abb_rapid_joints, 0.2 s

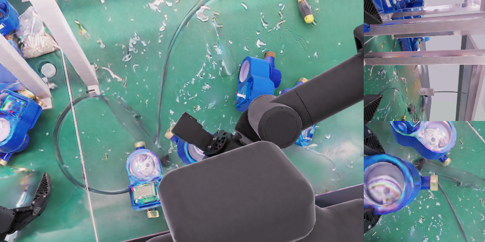R joints -75 -42 111 -137 -120 25 -69, 228 -40 134, 22 18 -96, 68 -73 2, 77. L joints 65 80 -6 -98 46 -67 1, 295 337 237, 84 -53 -7, -54 -84 -1, 108. Camera 68 56 1176, 23 -6 -97, -24 -97 0
T_ROB_R: MoveAbsJ [-74.9,-42.1,110.8,-137.1,-119.7,25.1,-68.8], vmax, fine, tool0;
T_ROB_R: g_MoveTo 77.3;
T_ROB_L: MoveAbsJ [65.1,79.9,-6.3,-98.5,46.4,-66.9,1.2], vmax, fine, tool0;
T_ROB_L: g_MoveTo 107.8;

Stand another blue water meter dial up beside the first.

T_ROB_R: MoveAbsJ [-71.9,-39.2,108.3,-135.0,-125.9,18.6,-73.1], vmax, fine, tool0;
T_ROB_R: g_MoveTo 36.8;
T_ROB_L: g_MoveTo 108.0;
